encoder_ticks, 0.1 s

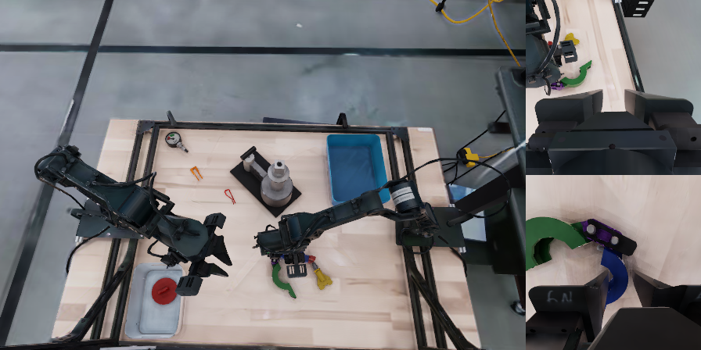R joints 14 124 87 -53 0 6, -83 -68 16, 0 0 -100, 99 12 0, 33. L joints -26 82 83 -46 -1 160, -185 104 292, -32 -63 -71, -95 22 23, 22. Camera -297 23 1031, 42 1 -91, 3 -100 1
2202,3459,3043,1443,2051,2111,33,1749,2978,2991,1522,2041,3871,22

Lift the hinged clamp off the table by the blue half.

2203,3458,3035,1450,2053,2113,33,1749,2978,2991,1522,2041,3871,22
